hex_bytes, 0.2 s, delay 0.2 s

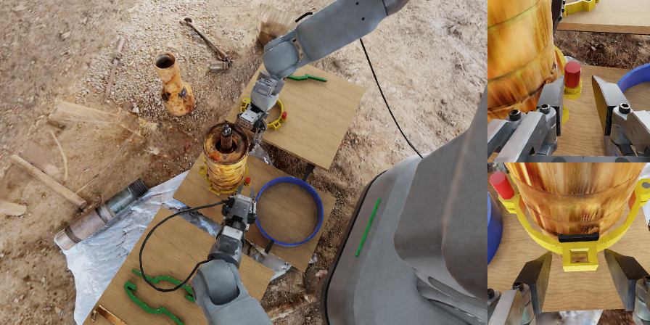R -14 776 349, -38 73 -57, -87 -8 48, 49. L 11 760 229, 23 46 86, 96 6 -29, 25. Camera 917, 0 93 37, 100 0 0

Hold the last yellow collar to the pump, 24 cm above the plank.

77081A5C87F98007FD82E84B8456D0800800800C1C
